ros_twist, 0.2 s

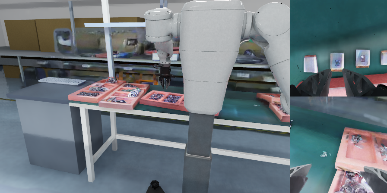R 356 -418 166, 74 28 -61, 36 -93 0, 79. L 531 272 53, 6 -2 -100, -23 -97 0, 15. Camera -859 0 464, 91 28 -32, 29 -96 0

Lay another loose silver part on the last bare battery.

right_twist: {linear: {x: 0.000, y: 0.000, z: 0.000}, angular: {x: 0.00, y: 0.00, z: 0.00}}
right_gripper: {position: 0.079}
left_twist: {linear: {x: 0.000, y: 0.001, z: 0.023}, angular: {x: 0.00, y: 0.00, z: 0.00}}
left_gripper: {position: 0.014}
